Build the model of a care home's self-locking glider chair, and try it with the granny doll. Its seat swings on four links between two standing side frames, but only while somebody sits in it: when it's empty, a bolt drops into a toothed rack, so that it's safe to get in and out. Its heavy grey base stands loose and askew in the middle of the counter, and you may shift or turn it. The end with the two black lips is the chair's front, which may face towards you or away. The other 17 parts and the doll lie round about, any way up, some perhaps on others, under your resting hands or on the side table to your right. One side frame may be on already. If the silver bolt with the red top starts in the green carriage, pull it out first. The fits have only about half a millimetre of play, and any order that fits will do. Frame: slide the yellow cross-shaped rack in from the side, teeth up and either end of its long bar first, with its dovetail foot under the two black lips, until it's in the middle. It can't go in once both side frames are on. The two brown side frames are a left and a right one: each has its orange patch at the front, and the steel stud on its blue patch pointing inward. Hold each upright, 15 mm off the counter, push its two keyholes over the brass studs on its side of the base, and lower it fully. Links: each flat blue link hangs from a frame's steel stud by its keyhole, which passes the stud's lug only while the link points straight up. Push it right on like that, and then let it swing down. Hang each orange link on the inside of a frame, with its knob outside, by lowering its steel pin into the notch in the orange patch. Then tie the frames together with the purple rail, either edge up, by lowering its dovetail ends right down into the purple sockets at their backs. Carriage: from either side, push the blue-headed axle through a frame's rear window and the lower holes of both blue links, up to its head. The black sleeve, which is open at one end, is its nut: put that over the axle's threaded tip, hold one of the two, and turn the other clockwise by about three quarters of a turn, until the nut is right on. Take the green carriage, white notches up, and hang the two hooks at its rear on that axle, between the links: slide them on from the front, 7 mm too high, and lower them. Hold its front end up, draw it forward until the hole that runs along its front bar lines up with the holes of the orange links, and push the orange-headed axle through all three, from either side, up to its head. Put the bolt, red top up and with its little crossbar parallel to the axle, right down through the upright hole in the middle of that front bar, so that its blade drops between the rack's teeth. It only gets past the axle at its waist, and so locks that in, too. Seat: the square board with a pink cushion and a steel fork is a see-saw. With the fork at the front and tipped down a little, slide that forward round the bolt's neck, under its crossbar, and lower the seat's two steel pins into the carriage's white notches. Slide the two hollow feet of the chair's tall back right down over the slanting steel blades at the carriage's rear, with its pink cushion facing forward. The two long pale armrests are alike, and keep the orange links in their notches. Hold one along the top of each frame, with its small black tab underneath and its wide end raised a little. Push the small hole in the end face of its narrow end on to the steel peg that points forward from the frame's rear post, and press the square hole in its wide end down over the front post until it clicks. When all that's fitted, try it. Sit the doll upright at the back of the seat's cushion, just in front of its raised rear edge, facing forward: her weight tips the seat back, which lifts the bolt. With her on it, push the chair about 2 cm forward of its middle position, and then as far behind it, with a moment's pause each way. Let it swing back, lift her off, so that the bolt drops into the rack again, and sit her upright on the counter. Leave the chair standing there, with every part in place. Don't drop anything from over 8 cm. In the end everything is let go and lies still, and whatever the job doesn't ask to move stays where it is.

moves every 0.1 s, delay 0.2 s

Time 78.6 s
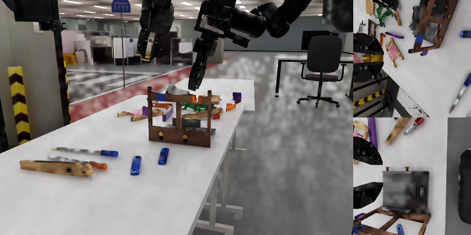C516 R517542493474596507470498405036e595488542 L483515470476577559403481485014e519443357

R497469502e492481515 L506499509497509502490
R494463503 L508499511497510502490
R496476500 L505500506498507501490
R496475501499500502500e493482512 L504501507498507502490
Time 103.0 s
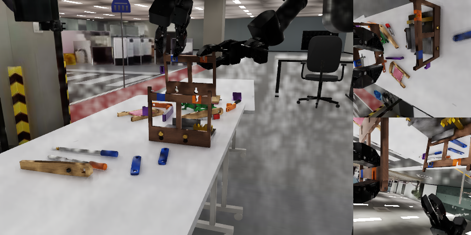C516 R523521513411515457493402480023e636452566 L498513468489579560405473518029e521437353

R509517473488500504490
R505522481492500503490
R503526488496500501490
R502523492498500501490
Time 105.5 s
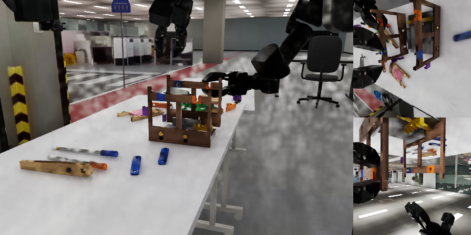C516 R526541495411499454500400501023e637480552 L498513468489579560405473518029e521437353

R498500493
R497500492
R497500493
R499500496
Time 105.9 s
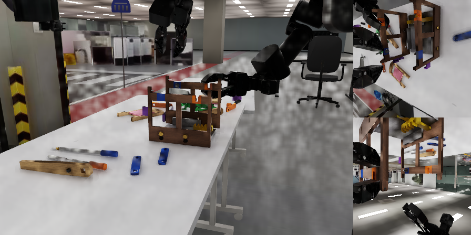C516 R525542493411499454500400501023e637482551 L498513468489579560405473518029e521437353

R500499498
R500499498
R500499498
R500499498
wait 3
R501501498
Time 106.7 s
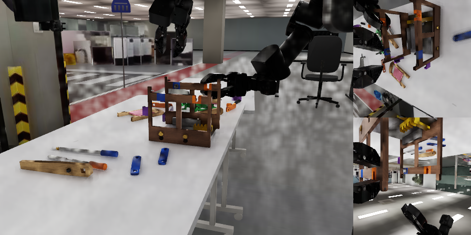C516 R525542492411500455500400500023e637482550 L498513468489579560405473518029e521437353

R502502498
R500503499
R498503500
R501504500
R503504500
R501504500
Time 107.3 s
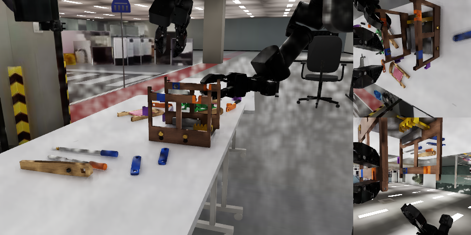C516 R524542491411499455501400501024e636483550 L498513468489579560405473518029e521437353

R499504501
R501505501
R502505500
R501508500
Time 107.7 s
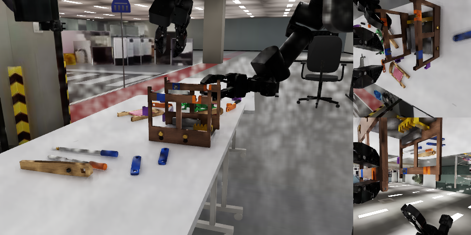C516 R524543491411499455501400501024e636483549 L498513468489579560405473518029e521437353

R501510501
R501513502
R502513503
R500500500500500500490
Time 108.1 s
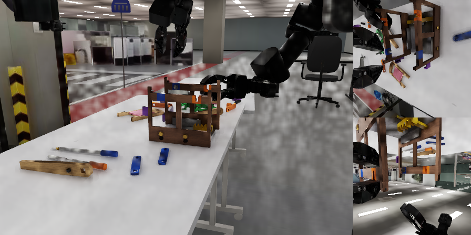C516 R524543490411497454503400502024e636484549 L498513468489579560405473518029e521437353

hold
R500502501
R500502501
R500502501
R502502503497500500490
R504502505495500501490
R503503504497500500490
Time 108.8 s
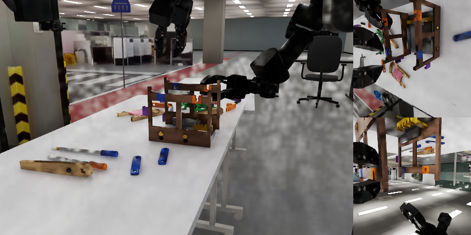C516 R524543490411496454503400503024e635485548 L498513468489579560405473518029e521437353

R500503502
R500503502
R501503502
R501503502
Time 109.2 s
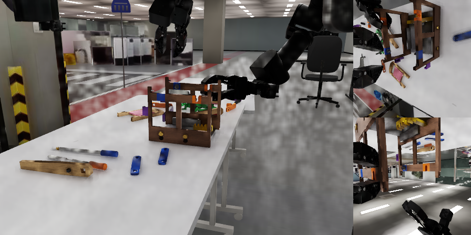C516 R525542491411493454505400507024e635485548 L498513468489579560405473518029e521437353

R501503502
R502503501
R502502500
R500502500
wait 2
R500502501
R500502501
R500502502
R501501501
hold
R501499500
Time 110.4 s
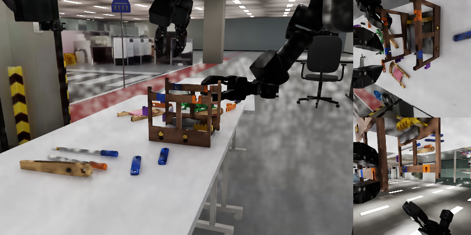C516 R525543491411494454504400506024e635485548 L498513468489579560405473518029e521437353

R501499499
R500499500
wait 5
R499502500
R499505500
R499507500
R499507499
R499506499
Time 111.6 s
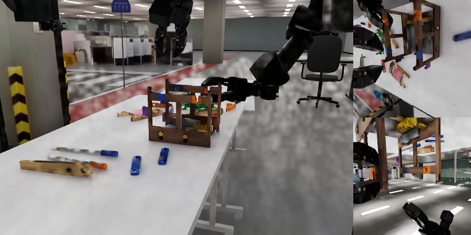C516 R525545491411494455504400507024e635486547 L498513468489579560405473518029e521437353

R499505500
R500505500
R500505500
R500505500
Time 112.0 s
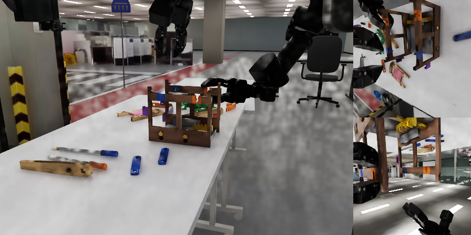C516 R525545491411492454505400507024e634487546 L498513468489579560405473518029e521437353

R500505500
R500505500
R500505500
R500505500
R500505500501500499521
R500505500501500499521
R500504500500500499518
R499501501500500500507
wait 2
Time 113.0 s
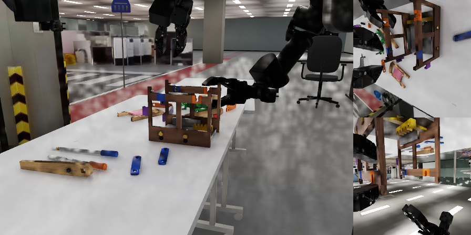C516 R525546491411493454504400507043e634487546 L498513468489579560405473518029e521437353

hold
hold
R509501505 L489501491492500501517
R517501509 L477501481484501501517
R525503512 L478510482484499500513
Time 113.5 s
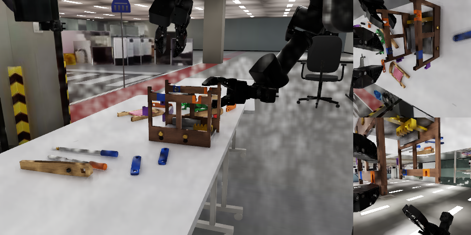C516 R525546491411493454504400507043e635487547 L498514467489580559405474518031e520437354

R527502513 L484524483485496497505
R522503511 L494527486488497496500
R510502505 L495527489490496497500
R503500501 L499532487490496495500
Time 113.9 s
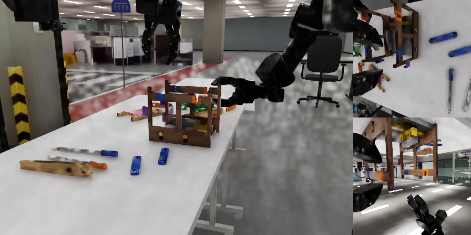C516 R534547496412493454504400507043e638483549 L492520460491591540404481522046e517433362

L501536486489496494500
L499522490493497497500
L502522493494497497500
L503530490492495496500
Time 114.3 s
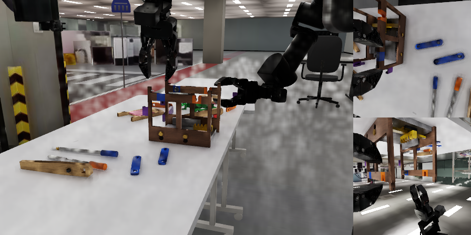C516 R536547496411493454504400507043e639483549 L491531455494596526402489519046e515436371

L505537489491495496500
L502525492494497497500
L504525492495497498500
L504531491494496499500e501521512
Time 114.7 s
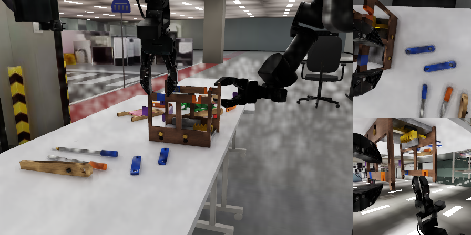C516 R536547497411493454504400507043e639483549 L492542452498599516401496514046e514440377

L508535491493496498500
L505524495496497498500
L503519496497498499500
L502520495497498500500
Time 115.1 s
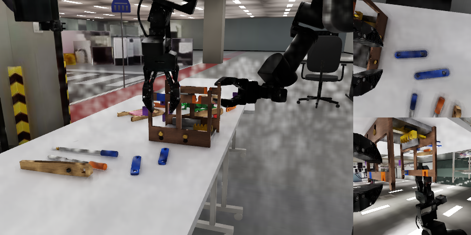C516 R536547497411493454504400507043e639482549 L494554449499600508400499510046e514447382

L504519496497498500500
L503515495497498499500
L502512497
L502510497498499500500
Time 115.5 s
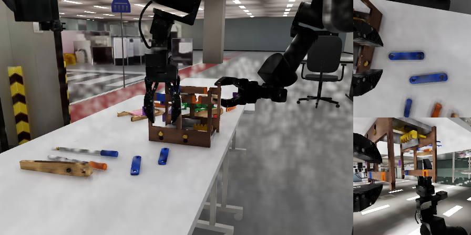C516 R536547497411493454504400507043e639482549 L494561447500600505400499507046e515451385

L502509498
L503508499498500500500
L501508498
L501508498499499500500
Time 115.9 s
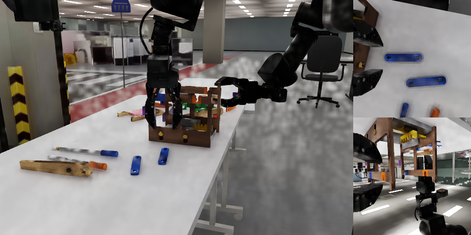C516 R536547497411493454504400507043e639482549 L495564446500600502400500506046e516453387

L501506498
L501502500
hold
hold
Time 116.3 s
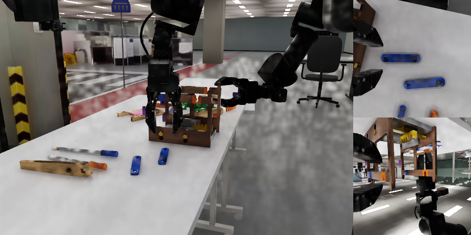C516 R536547497411493454504400507043e639482549 L495567445500600501400500505046e516455388

hold
L500515501
L501529501
L503530497
L502523497
L500517499
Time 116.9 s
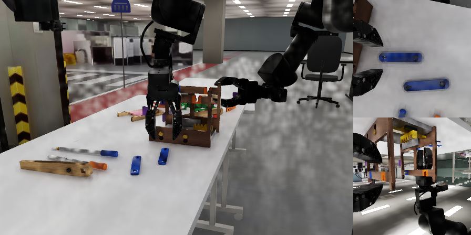C516 R536547497411493454504400507043e639482549 L495574446500600501400500505046e517458390

L501516499
L501510499499500500460
L501504498499500499460
L501500499500500500465
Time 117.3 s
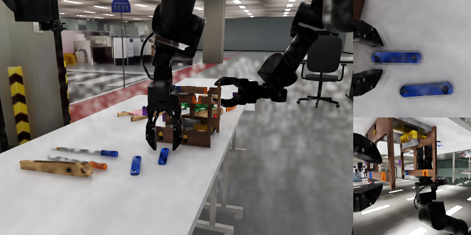C516 R536547497411493454504400507043e639482549 L495580446500600501400500505041e519462392

L499500499500500500480
L501500499500500500480
L499501499500500500480
L501494500
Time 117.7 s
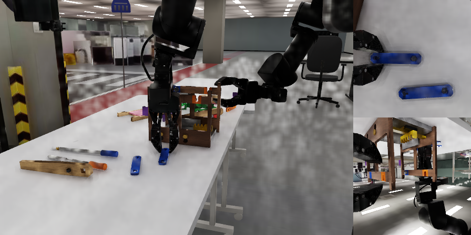C516 R536547497411493454504400507043e639482549 L496581446500600501400500505022e519463392

L500487500
L499474501
L498464502
L498475503
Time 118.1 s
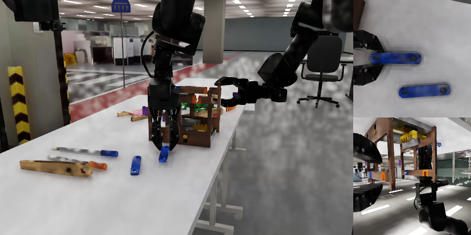C516 R536547497411493454504400507043e639482549 L496577445501600500400501505022e518461391

L499491502
hold
hold
hold
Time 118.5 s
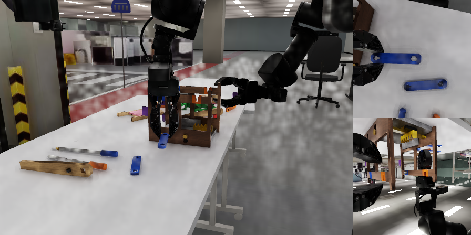C516 R536547497411493454504400507043e639482549 L496570446500600501400500505022e516456389

hold
L500485503500496498490
L500470505500492497490
L495462510501490497490
L496475507501494498490
L495476506500494499490
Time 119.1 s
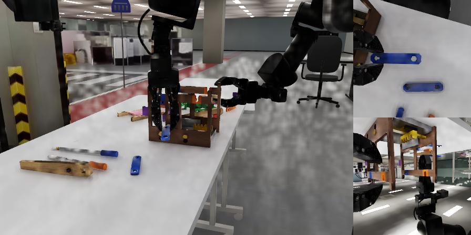C516 R536547497411493454504400507043e639482549 L497562446504600500400504497022e516454389

L499469506500491497490
L495462510501490497490
L495475507501494498490e497480506
L496475507501494498490e497477506
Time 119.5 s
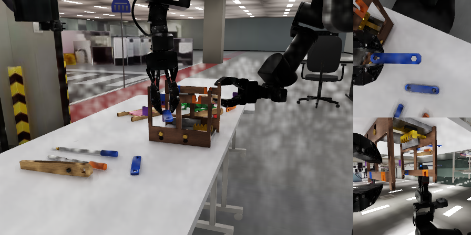C516 R536547497411493454504400507043e639482549 L496551448509600501401509486022e515449390

L495469504499491498490
L494463507500490497490
L496476507501494498490
L495476506501493498490e499478506
